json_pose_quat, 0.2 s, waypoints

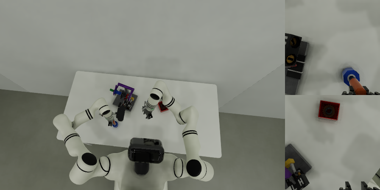R 302 -20 255, -9 13 -99, -87 -50 1, 25. L 287 218 111, -1 1 -100, -99 14 1, 19. Camera 19 3 1282, 38 0 -92, 3 -100 1
{"right": {"position": [0.302, -0.020, 0.255], "rotation": [0.035, -0.862, 0.501, 0.074], "gripper": 0.025}, "left": {"position": [0.287, 0.218, 0.111], "rotation": [0.001, 0.656, -0.755, -0.005], "gripper": 0.019}}

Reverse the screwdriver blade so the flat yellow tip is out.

{"right": {"position": [0.304, -0.018, 0.259], "rotation": [0.036, -0.864, 0.497, 0.070], "gripper": 0.026}, "left": {"position": [0.287, 0.218, 0.141], "rotation": [-0.002, 0.655, -0.756, -0.005], "gripper": 0.000}}
